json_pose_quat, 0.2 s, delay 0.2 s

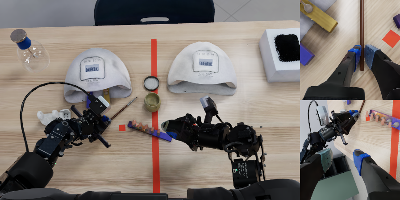R 242 -33 140, 31 85 -42, -13 -40 -91, 29. L 316 141 12, 44 -48 -76, -74 -68 0, 6. Camera -3 -4 867, 41 2 -91, -2 -100 -3
{"right": {"position": [0.242, -0.033, 0.140], "rotation": [0.529, -0.831, 0.140, -0.098], "gripper": 0.029}, "left": {"position": [0.316, 0.141, 0.012], "rotation": [0.138, 0.860, -0.378, 0.314], "gripper": 0.006}}

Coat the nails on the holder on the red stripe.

{"right": {"rotation": [0.530, -0.831, 0.140, -0.098], "gripper": 0.028}, "left": {"position": [0.316, 0.139, 0.011], "rotation": [0.137, 0.860, -0.378, 0.315], "gripper": 0.000}}
